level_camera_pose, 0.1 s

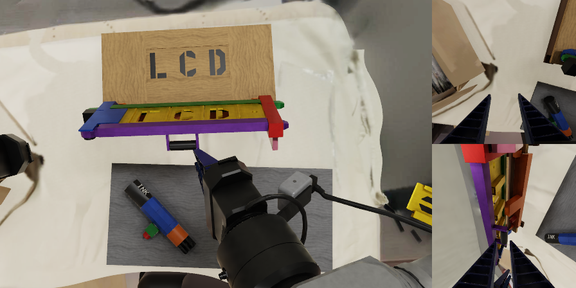R -8 550 30, -31 70 65, 7 69 -72, 22. L -299 606 38, -5 98 20, 97 0 26, 44. Camera 749, 3 100 10, 100 -3 0
R498638258469570565507569428022 L425652259495598520597500526044

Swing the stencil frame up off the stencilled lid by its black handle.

R502638257469570565507569428021 L425652259495598520597499526044
